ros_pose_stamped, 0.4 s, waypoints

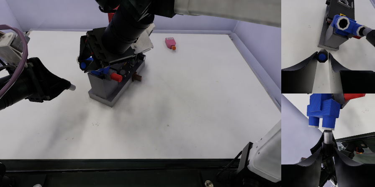R 229 86 225, 34 49 -80, -70 -43 -56, 26. L 238 178 151, 86 -42 -30, -33 -89 32, 25. Camera -85 -25 483, 64 -4 -76, -3 -100 3
right_pose: {position: {x: 0.2289, y: 0.0858, z: 0.2249}, orientation: {x: -0.845, y: 0.433, z: -0.045, w: 0.310}}
right_gripper: {position: 0.0263}
left_pose: {position: {x: 0.2381, y: 0.1776, z: 0.1514}, orientation: {x: 0.804, y: -0.047, z: 0.545, w: 0.233}}
left_gripper: {position: 0.0249}

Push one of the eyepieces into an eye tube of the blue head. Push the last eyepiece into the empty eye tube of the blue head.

right_pose: {position: {x: 0.2310, y: 0.0893, z: 0.2230}, orientation: {x: -0.845, y: 0.433, z: -0.043, w: 0.309}}
right_gripper: {position: 0.0000}
left_pose: {position: {x: 0.2380, y: 0.1775, z: 0.1512}, orientation: {x: 0.804, y: -0.048, z: 0.545, w: 0.233}}
left_gripper: {position: 0.0000}
